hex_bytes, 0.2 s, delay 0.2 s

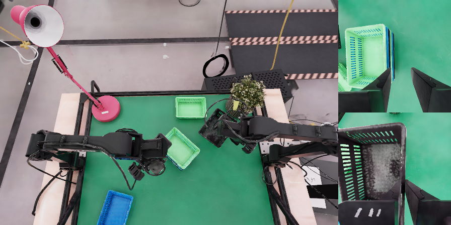R 253 834 241, -9 96 26, 76 24 -61, 5. L -49 779 126, 38 92 -3, -67 26 -70, 27. Camera 967, -1 92 38, 100 1 0

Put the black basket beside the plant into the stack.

8127EC7C08167EC7A3FFF7F483C7FE7F38177C6A4D
